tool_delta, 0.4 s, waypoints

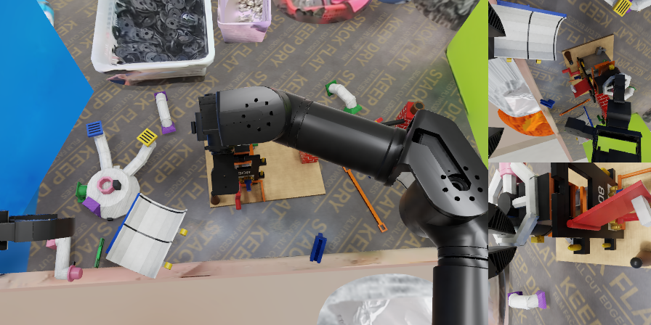R -54 708 419, -5 86 50, -99 0 -11, 13. L -274 583 162, 75 61 25, 66 -70 -27, 94. Camera 873, 0 91 42, 100 0 0

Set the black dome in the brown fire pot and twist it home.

R509500495499501499487 L500500500502501500501
